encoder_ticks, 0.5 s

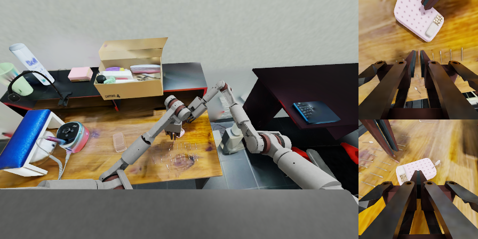R joints 148 -98 -84 -23 33 98 -112, 584 -13 43, -31 63 -71, 90 44 1, 0. L joints -105 -114 138 -87 8 112 -40, 496 23 54, 7 -1 -100, -15 -99 -1, 10. Torso joints 625. Base. Head 0 55. Camera 114 -3 765, 58 -1 -82, 0 -100 1
3731,934,1089,1786,2419,3161,776,0,858,747,3622,1053,2140,3325,1588,10,625,0,0,2048,2048,2673

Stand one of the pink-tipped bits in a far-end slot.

3728,933,1084,1781,2416,3162,777,0,813,798,3669,1074,2023,3306,1511,11,625,0,0,2048,2048,2671
